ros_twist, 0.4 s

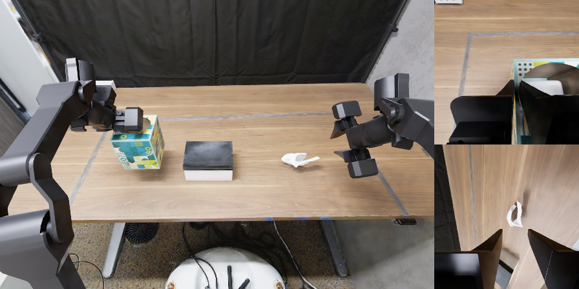R 420 -300 188, 53 12 -84, -83 -14 -54, 36. L 508 320 201, 59 0 -81, -1 -100 0, 4. Camera 9 27 637, 69 0 -73, -2 -100 -2

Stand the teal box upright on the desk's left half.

right_twist: {linear: {x: 0.000, y: 0.000, z: 0.000}, angular: {x: 0.00, y: 0.00, z: 0.00}}
right_gripper: {position: 0.036}
left_twist: {linear: {x: -0.007, y: 0.018, z: -0.138}, angular: {x: 0.00, y: 0.00, z: 0.00}}
left_gripper: {position: 0.000}
